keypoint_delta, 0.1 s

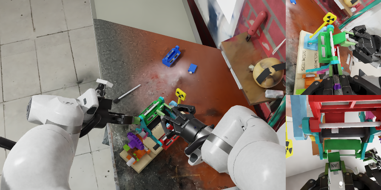R 68 974 526, -67 24 70, -70 10 -71, 27. L -26 984 492, 84 52 15, 52 -71 -48, 12. Camera 1208, 0 86 51, 100 0 0

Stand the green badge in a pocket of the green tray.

R499503499482504481519499519 L500500500494509506506492494
